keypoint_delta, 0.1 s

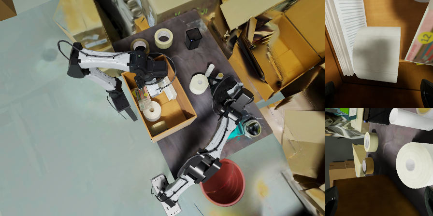R 246 873 335, -39 42 82, 34 89 -29, 98. L -48 894 372, 17 97 15, -90 21 -38, 98. Camera 1047, 0 97 24, 100 0 0

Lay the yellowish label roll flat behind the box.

R500500500499496502501504498 L512530506505503500512494501
